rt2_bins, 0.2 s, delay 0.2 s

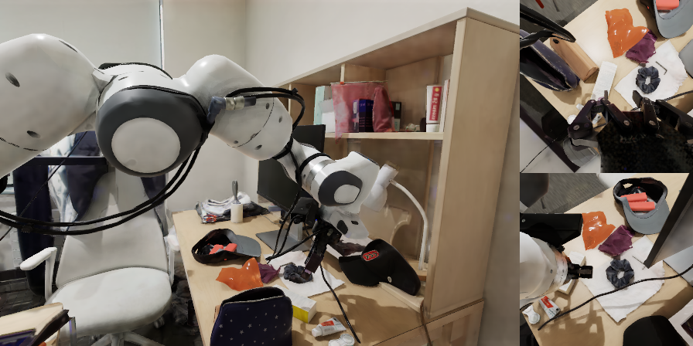R 702 -13 105, -17 33 -93, 79 61 7, 60. Camera 226 -487 469, 55 83 -14, 84 -55 2

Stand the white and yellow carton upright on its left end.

0 123 119 124 137 137 117 80
